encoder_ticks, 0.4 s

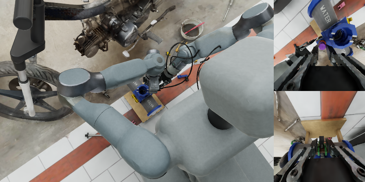R joints -8 43 -83 90 -147 1 21, 287 -46 116, -6 65 -76, -100 -5 3, 29. L joints -15 -71 85 -105 31 -23 63, 285 -15 222, -4 -2 -100, 48 87 -4, 23. Camera 48 229 1376, 21 -13 -97, -53 -84 0
1960,2541,1100,3074,380,2058,2282,29,1880,1238,3019,851,2400,1787,2765,23

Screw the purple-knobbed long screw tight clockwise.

1960,2541,1100,3074,380,2058,2282,30,1870,1227,3027,854,2410,1760,2761,38
